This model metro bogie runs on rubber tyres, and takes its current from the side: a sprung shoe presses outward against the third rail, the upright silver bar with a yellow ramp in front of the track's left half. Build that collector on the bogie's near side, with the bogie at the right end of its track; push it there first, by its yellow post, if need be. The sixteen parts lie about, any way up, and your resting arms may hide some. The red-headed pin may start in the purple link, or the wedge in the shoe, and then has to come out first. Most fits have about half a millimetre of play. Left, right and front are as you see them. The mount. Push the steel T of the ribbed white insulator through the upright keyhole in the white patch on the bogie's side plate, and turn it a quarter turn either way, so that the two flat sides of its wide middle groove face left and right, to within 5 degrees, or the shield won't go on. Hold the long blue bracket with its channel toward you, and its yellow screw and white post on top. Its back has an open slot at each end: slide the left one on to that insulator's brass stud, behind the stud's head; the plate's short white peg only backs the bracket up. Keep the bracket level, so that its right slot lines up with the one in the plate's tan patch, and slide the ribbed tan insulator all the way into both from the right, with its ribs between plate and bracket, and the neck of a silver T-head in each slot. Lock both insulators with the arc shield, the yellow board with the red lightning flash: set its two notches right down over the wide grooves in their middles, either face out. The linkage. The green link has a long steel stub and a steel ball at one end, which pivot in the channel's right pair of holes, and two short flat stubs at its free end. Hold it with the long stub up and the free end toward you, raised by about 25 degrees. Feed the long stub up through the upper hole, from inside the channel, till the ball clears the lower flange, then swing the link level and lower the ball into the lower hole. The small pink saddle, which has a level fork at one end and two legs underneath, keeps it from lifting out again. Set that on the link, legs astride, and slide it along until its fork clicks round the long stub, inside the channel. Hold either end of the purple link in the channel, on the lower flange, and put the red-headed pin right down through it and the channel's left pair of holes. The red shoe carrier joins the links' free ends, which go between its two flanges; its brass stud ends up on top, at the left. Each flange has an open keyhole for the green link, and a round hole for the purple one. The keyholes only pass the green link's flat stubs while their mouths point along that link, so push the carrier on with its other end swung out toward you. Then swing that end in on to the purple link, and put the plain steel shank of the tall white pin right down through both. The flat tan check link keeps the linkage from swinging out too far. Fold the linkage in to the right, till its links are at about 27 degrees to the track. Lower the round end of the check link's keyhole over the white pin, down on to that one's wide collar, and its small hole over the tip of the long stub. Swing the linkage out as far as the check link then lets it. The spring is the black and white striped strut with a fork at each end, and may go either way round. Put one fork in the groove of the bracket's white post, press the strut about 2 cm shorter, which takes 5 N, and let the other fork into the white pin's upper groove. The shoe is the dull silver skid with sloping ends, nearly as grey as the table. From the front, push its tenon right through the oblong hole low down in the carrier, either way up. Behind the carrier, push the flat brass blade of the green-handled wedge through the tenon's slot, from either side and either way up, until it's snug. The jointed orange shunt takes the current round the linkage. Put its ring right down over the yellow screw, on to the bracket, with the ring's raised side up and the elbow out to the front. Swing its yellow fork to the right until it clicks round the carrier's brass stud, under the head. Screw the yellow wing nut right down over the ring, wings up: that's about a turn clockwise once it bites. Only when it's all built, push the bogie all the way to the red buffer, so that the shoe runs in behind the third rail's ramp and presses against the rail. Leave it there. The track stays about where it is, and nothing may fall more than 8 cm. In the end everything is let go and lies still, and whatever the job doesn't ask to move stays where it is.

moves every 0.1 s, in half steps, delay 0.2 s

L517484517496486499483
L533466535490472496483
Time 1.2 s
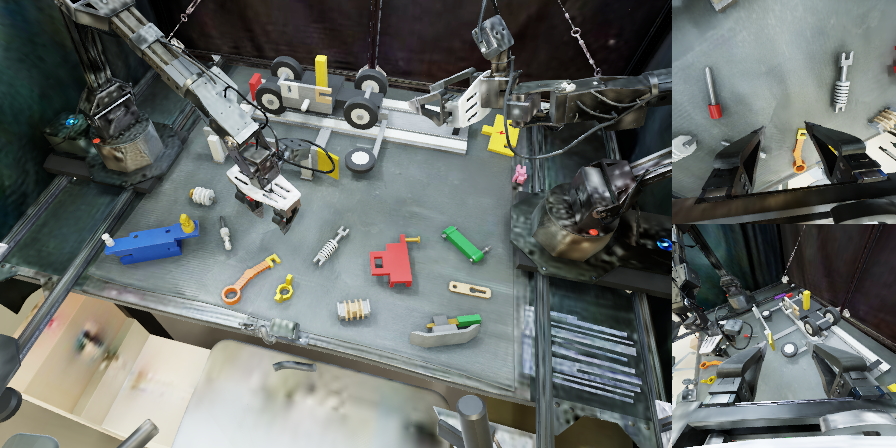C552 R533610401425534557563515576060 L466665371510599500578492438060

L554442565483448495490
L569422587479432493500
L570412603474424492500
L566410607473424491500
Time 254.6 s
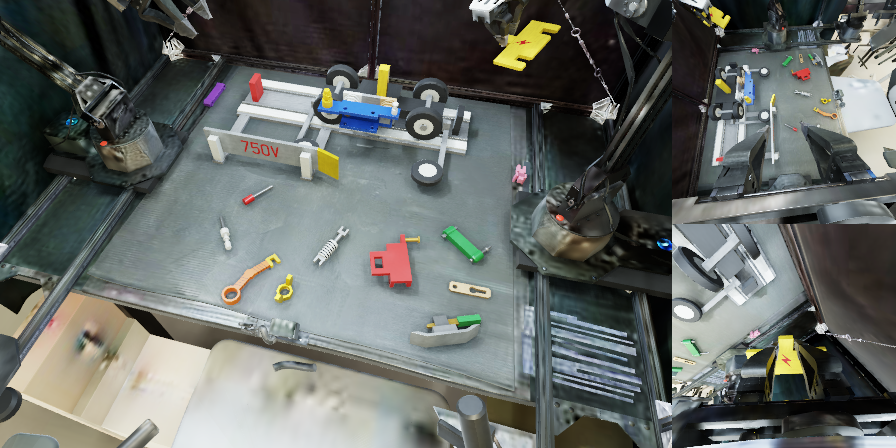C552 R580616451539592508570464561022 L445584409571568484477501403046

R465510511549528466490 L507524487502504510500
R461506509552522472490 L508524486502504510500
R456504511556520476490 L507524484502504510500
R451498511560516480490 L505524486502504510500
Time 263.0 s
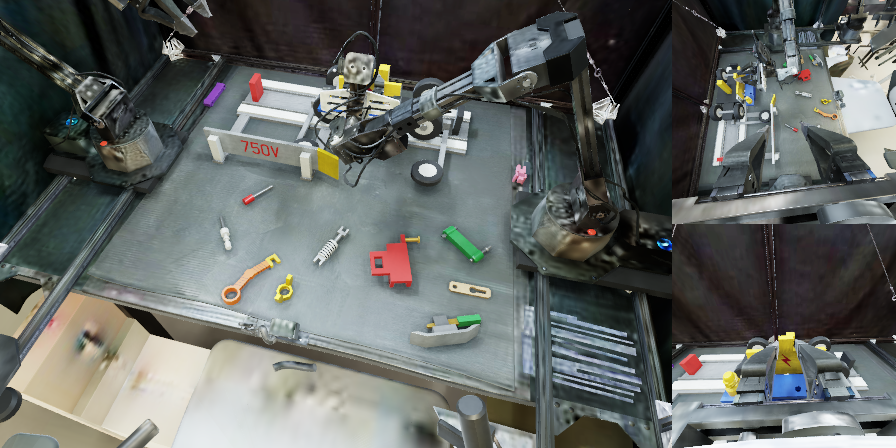C552 R514624437523500597597499477022 L445584409572568484477501403046

R503514506496500499490 L507528484502506510500
R500510508497502500490 L507528484500506511500
R503510508 L507526484500506511500
R502512507 L507528484502504510500
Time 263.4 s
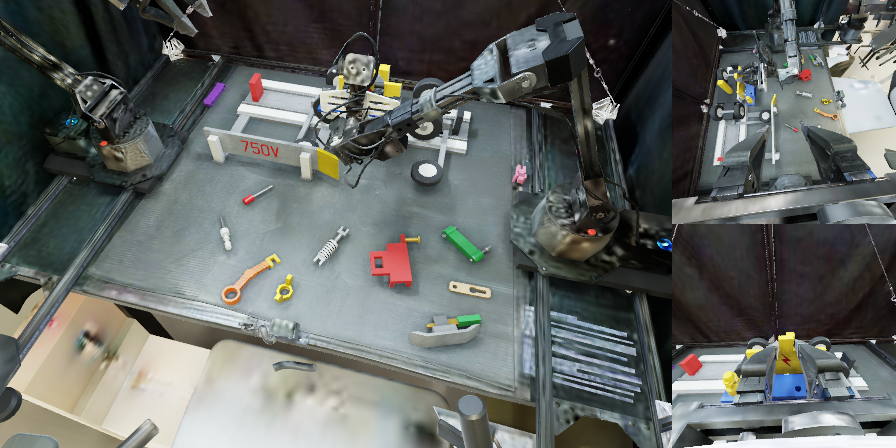C552 R514624437524500597597499476022 L445584409572568484477501403046

R502512507 L508526486502504510500
R503512506 L507526484502504510500
R502510507 L507526484502504510500
R503512506 L507526484502506510500
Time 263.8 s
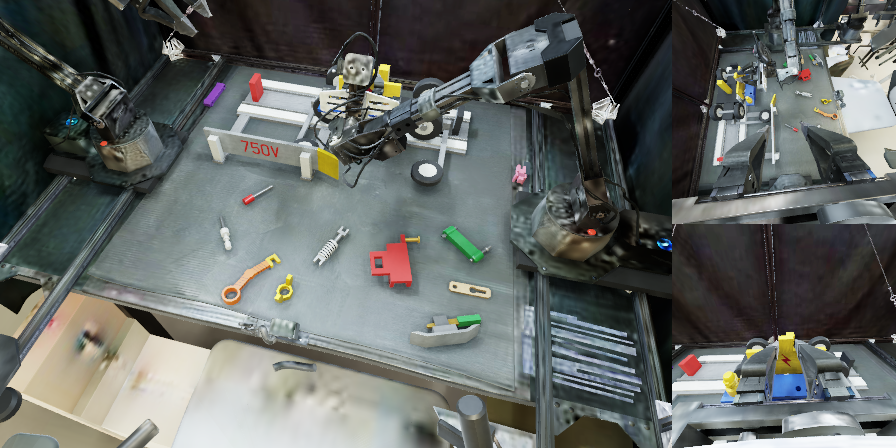C552 R514624437524500597597499476022 L445584409572568484478501403046

R502510507 L507526481502506510500
R502510507 L508526483502506510500
R502512507 L505526483502506510500
R502510507 L505526483500506511500
R502512507 L507526481500506511500
R502512507 L507526484502504510500
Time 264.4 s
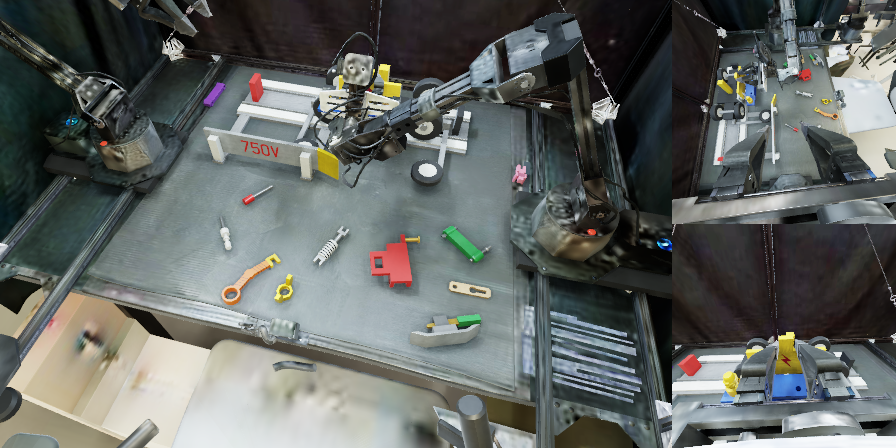C552 R514624437524500597597499476022 L445584409572568484477501403046

R502510507 L508526486502504510500
R502510507 L508526486502504510500
R502512507 L507524481500506508500
R502512507 L507526484500506508500
